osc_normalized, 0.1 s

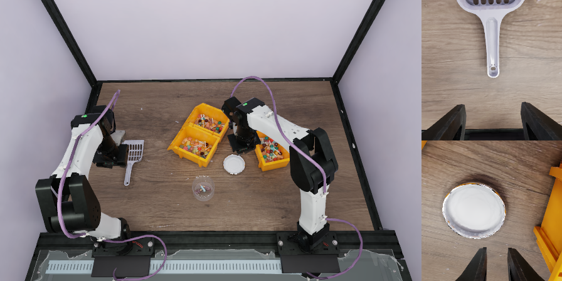R 309 -105 97, -1 -2 -100, 29 -96 1, 17. L 240 332 135, -2 0 -100, 0 -100 0, 45. Camera -167 4 965, 52 1 -86, -1 -100 -1

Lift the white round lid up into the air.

[0.013, -0.012, -0.080, 0.007, -0.007, 0.004, 0.32, 0.000, 0.000, 0.000, 0.000, 0.000, 0.000, -0.03]
